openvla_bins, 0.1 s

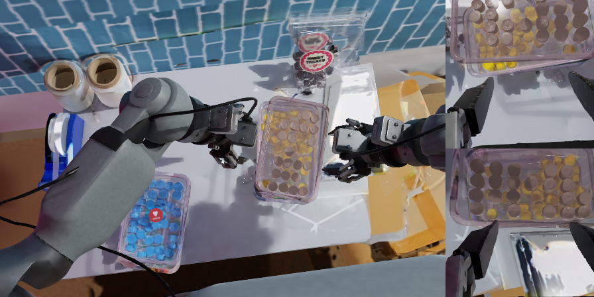R 206 7 1081, -43 6 90, 16 -98 14, 71. L 47 -15 1088, 45 13 88, -13 99 -8, 70. Camera 1221, 0 -23 -97

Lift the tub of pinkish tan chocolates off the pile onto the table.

130 127 128 128 128 129 177 130 127 128 130 128 128 177
